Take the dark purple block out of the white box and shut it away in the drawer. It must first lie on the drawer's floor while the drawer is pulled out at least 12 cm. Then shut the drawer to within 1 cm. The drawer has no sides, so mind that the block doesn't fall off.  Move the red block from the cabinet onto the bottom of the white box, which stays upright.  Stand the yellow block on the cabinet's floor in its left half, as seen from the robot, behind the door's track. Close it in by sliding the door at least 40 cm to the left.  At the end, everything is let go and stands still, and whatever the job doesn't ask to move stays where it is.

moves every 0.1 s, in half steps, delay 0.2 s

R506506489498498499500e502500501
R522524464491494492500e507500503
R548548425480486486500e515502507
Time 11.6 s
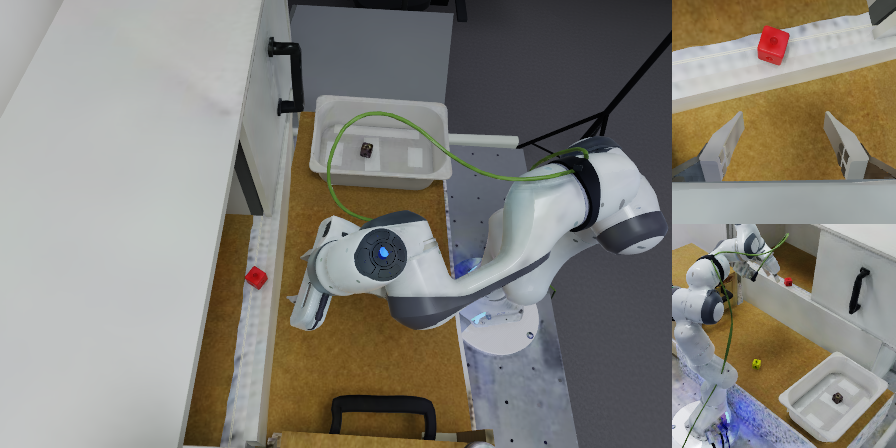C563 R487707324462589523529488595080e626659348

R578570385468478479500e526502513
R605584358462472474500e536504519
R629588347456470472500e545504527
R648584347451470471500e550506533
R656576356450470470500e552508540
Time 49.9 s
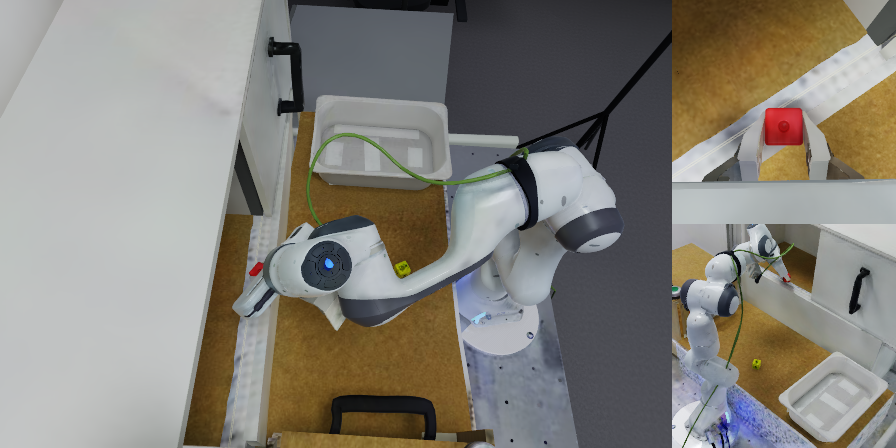C563 R467713330458585530558501581033e607660348

R519500492498500493490
R519500492498500493490
R516496493
R511494493
R508492496
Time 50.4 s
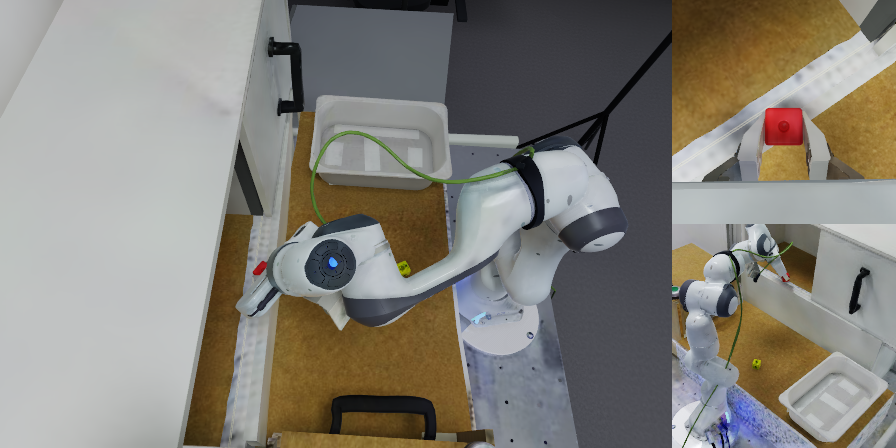C563 R469712330459586530559500581033e609659348

R504494498
hold
hold
hold
hold
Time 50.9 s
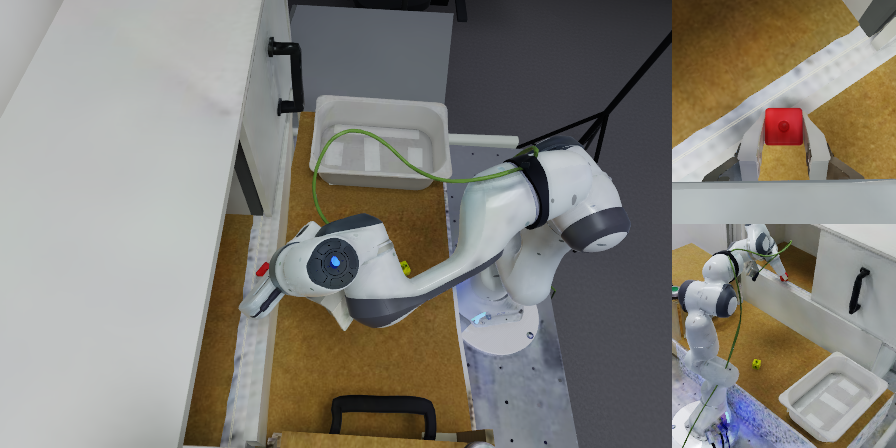C563 R470711329460587529559500581033e611659348

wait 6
R527502496
R556502491
R578504489
R597506507500498503490
R607510527500496503490
R605514542499496504490
R589520562499492504490
R571524578498488506490
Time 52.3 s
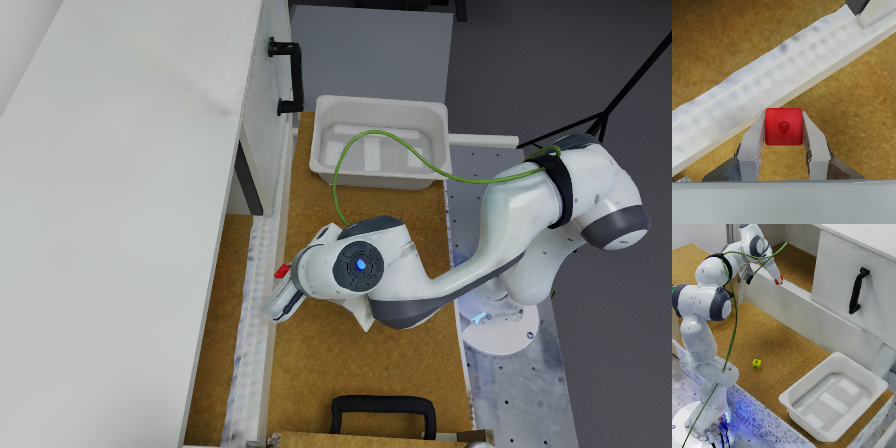C563 R483712329461587530558498582033e621659350

R556528587496486505490
R545532591496486505490
R541532590496486505490
R536530586496486505490
R533530586496484505490
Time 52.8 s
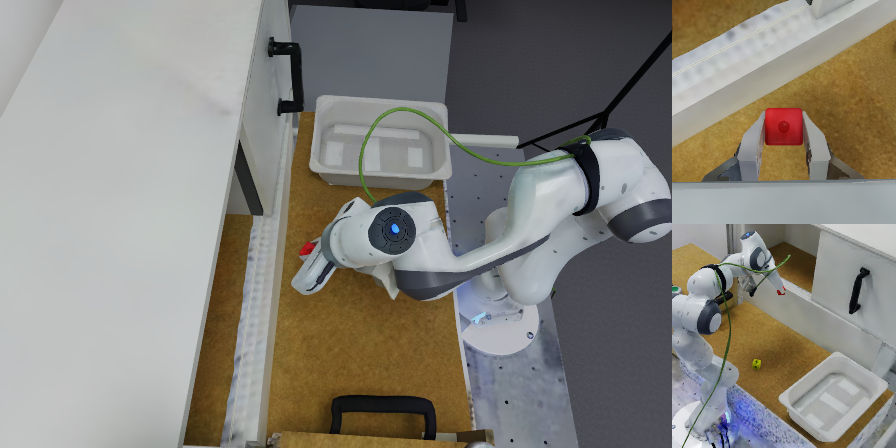C563 R492715344460587528553497585033e634660354

R532528588498484506490
R532528588497486507490
R532526588498486506490
R532526588498486506490
R532526585499484507490
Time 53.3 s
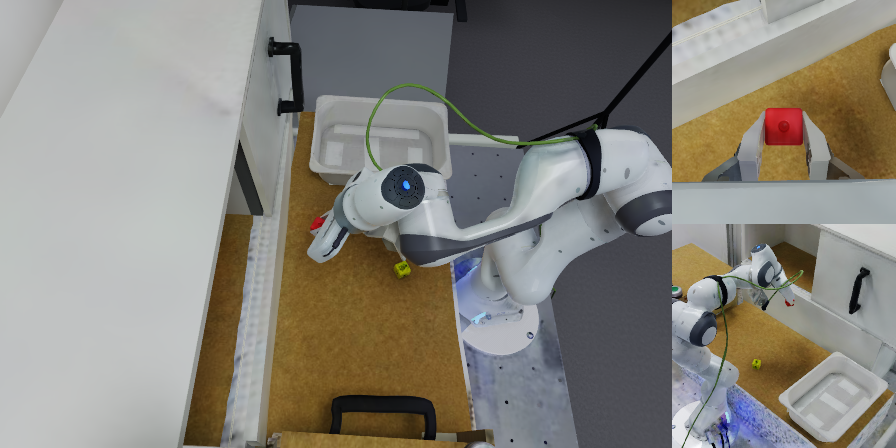C563 R497720361458588524547498588033e642663358

R529526585499484507490
R529526585499484507490
R527526587501486506490
R527526587502486507490
R526526588502486507490
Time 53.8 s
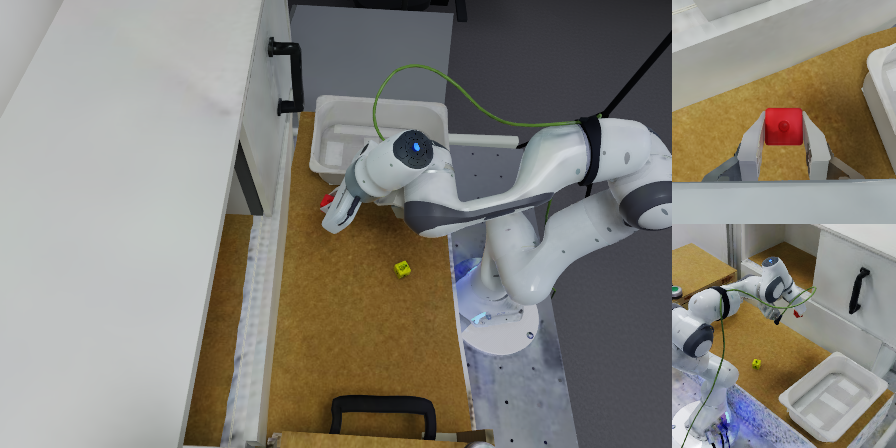C563 R503724380457588519539500592033e649665362

R525526587502486507490
R525526587502486507490
R525526587504486508490
R525526587505484507490
R525526587505484507490
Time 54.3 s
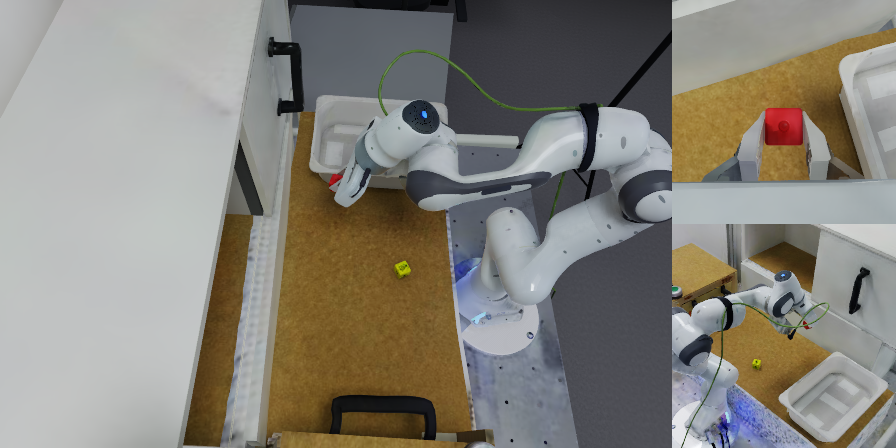C563 R507728397455588514533501595033e652667366

R523526586505486507490
R520524583503486505490
R519524585503486505490
R516522585503484505490
R512518584503484505490
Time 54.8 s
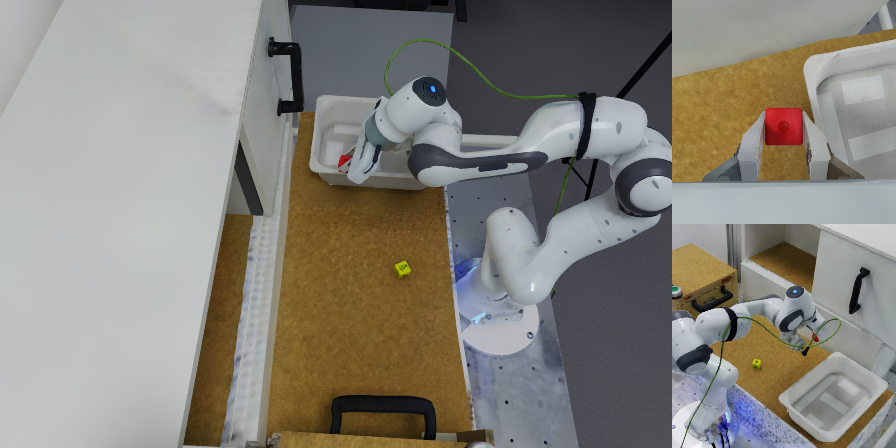C563 R513733413454588512526501596033e654669369

R510518586503486505490
R507518586503486505490
R506518588503486505490
R506522588503486505490
R505524589502486504490
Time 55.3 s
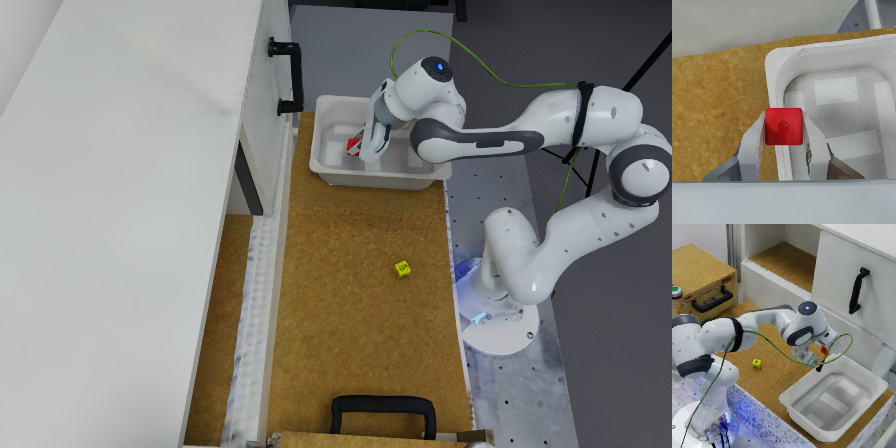C563 R518737430453588508518501598033e655671375

R503526588502486504490
R502536584502488504490
R500546580500488503490
R499554574500490503490
R495568563502492501490
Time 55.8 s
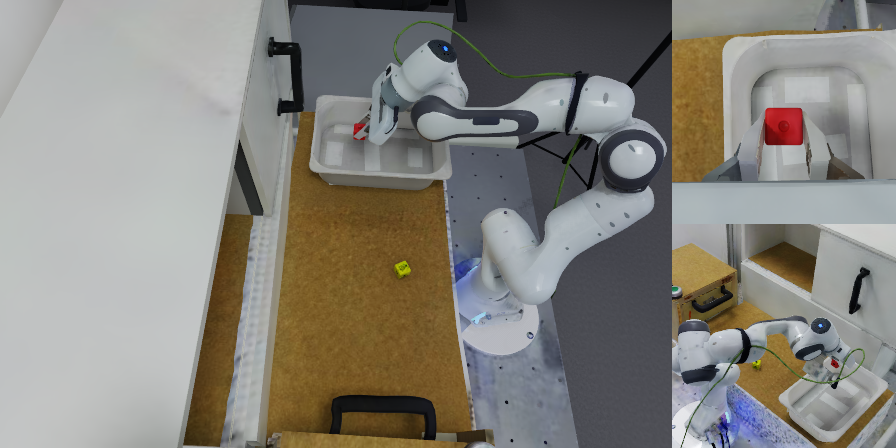C563 R523742447451587505511500599033e654674382

R491578555503494503490
R489584545503494503490
R487592536
R486594527
R485596519
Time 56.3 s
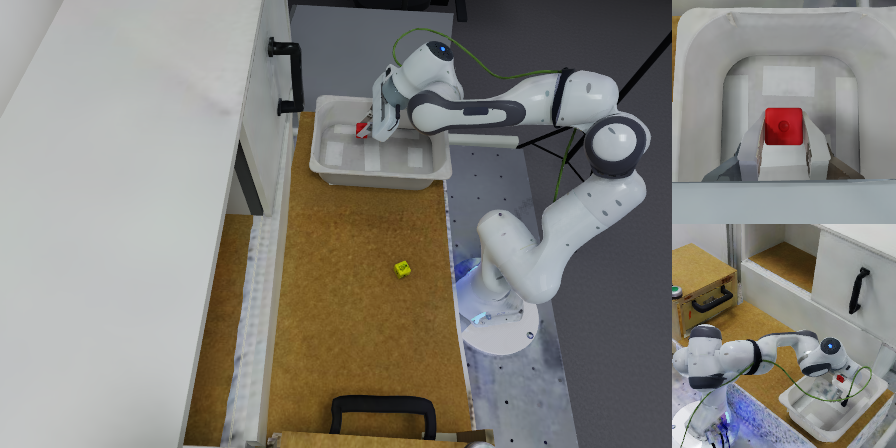C563 R525757457450587501505502600033e651677391

R486600514507500501490
R487604510508500499490
R489594507508500499490
R491574505508498499490
R492556504508498499490
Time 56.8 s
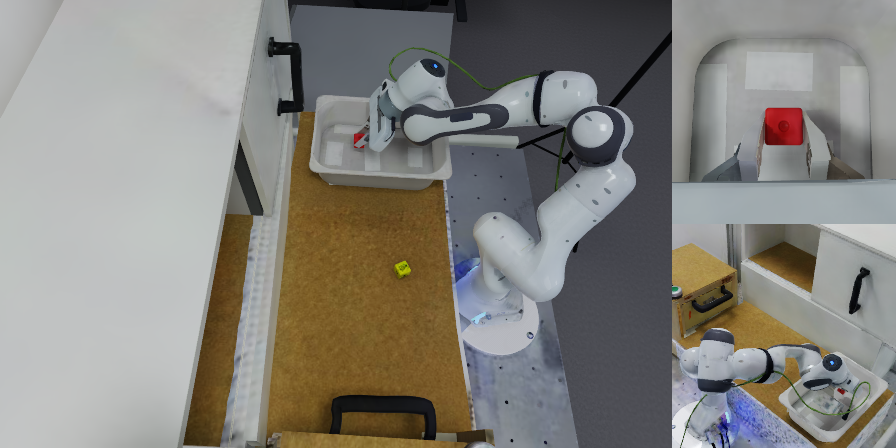C563 R525773460450586500506503600033e647679397

R492536504507498501526
R493522502507500501526
R492516501507500501521
R493516499506500499500
R493516499
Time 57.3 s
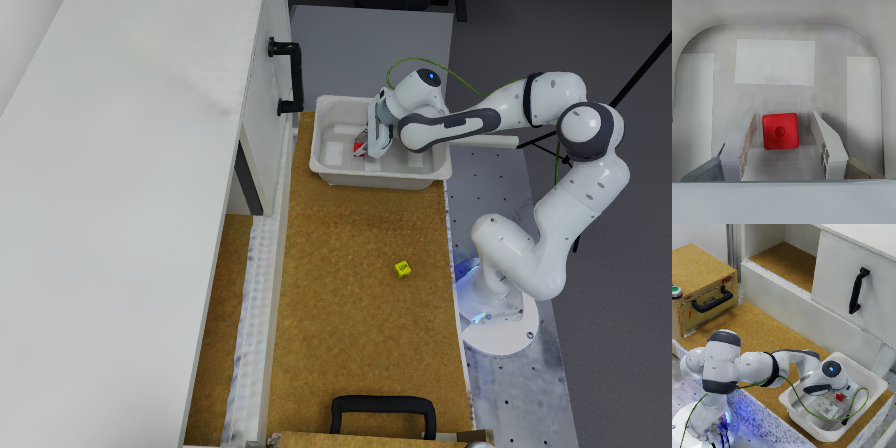C563 R524779461450587500506503600056e644680400

R493516499
R494514498
R495478493
R495442491
R497392485499500502522
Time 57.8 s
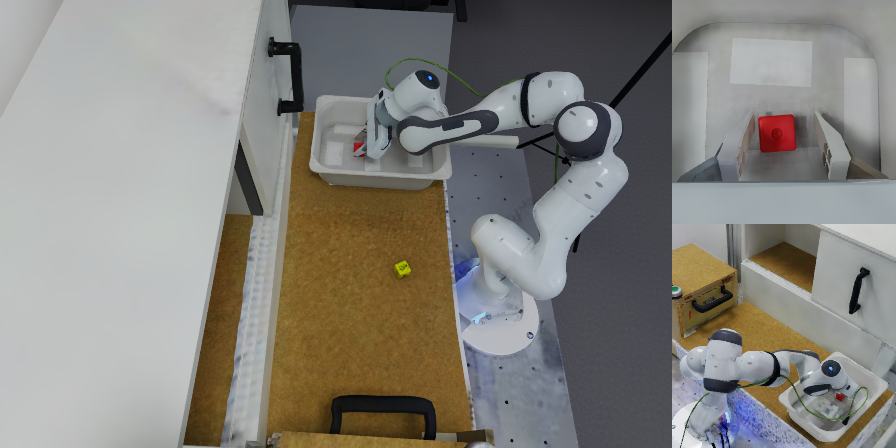C563 R524780461451587503505500600058e643679400

R502356478497502500522
R506336474497502500510
R508330468
R508346468493502502500
R509362466492502501500
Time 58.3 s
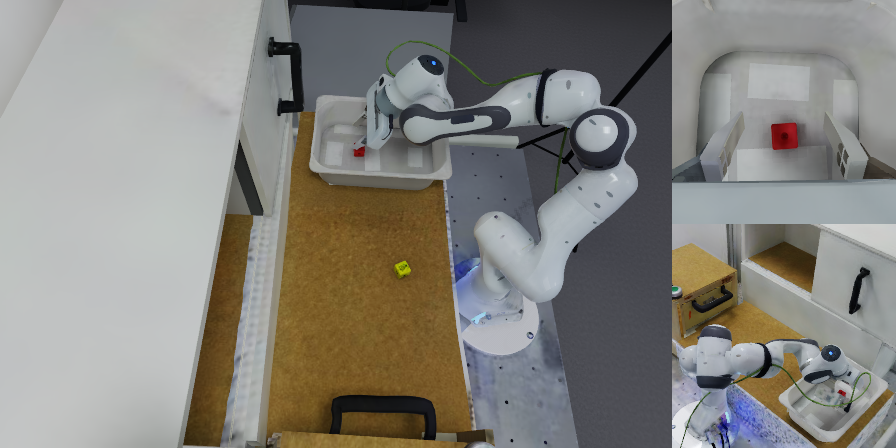C563 R522762459451587505504497600079e647677394

R510406475490502502500
R511442480490502502500
R510468485492500501500
R510480485492500501500
R509480486492500501500
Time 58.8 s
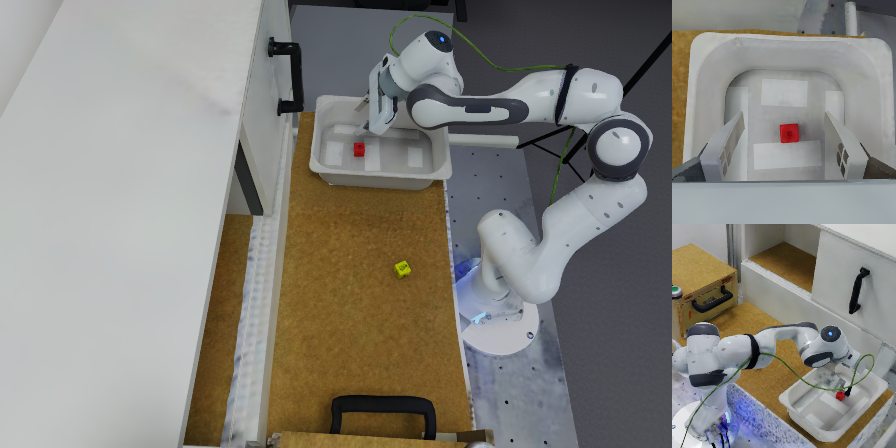C563 R522744456450587505505497600079e651675388

R509480486493500502500
R506480489
R506484492
R504492495
hold
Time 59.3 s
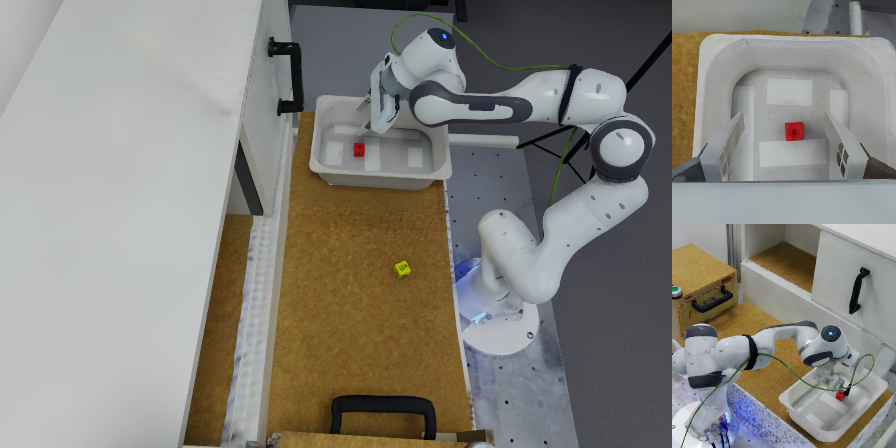C563 R523742455450587503505499600079e653676388

hold
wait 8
R507502475501488498500
R515502450501478498500
R525500425501466498500
R534496414502458501500
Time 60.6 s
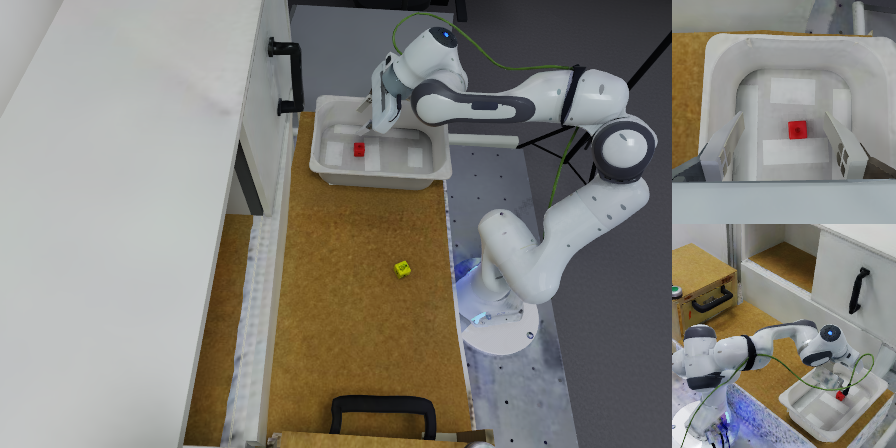C563 R524742453450587501503500600079e655677387

R540494409501454506500
R543494406499452507500
R543496403501452508500
R541496402501452508500
R540500403502452507500
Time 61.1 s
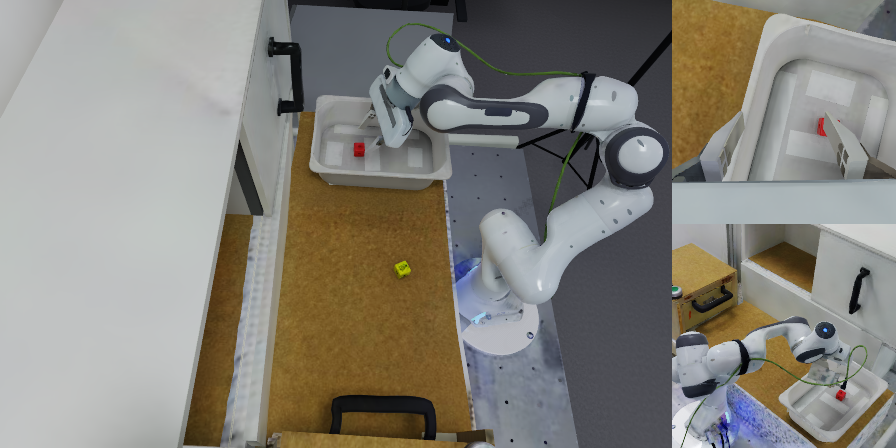C563 R529742435454588487476502597079e662682387

R541502405502452507500
R540506406502452507500
R539510408502452507500
R539514408502452507500
R539518411502452507500
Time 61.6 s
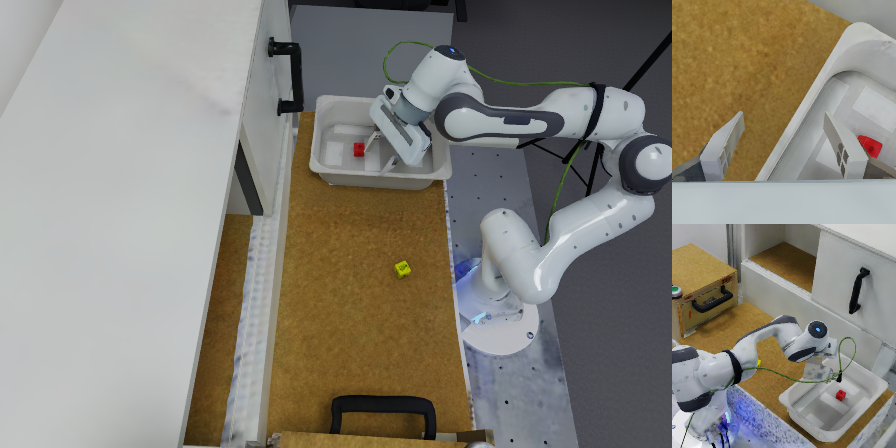C563 R535744417460588474449502586079e671689388

R536520411502452507500
R536522411502452507500
R533526411502452507500
R531528412502452507500
R529532413502452507500
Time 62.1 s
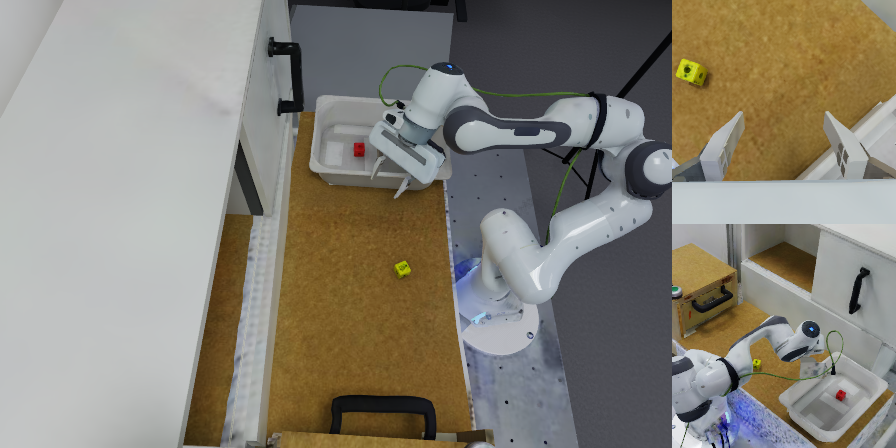C563 R541748402468588464428503570079e675696389

R528536415502452507500
R527540419502452507500
R527542422502452507500
R526546423502452507500
R526548426502452507500
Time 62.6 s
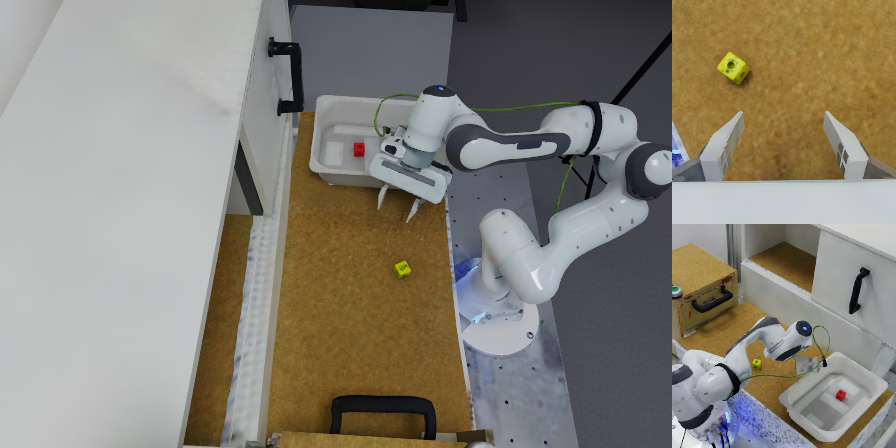C563 R547756384481588455410503543079e677701392

R524550429502456507500
R522546438499460507500
R516538451499466507500
R513530462499470507500
R510524469501476508500
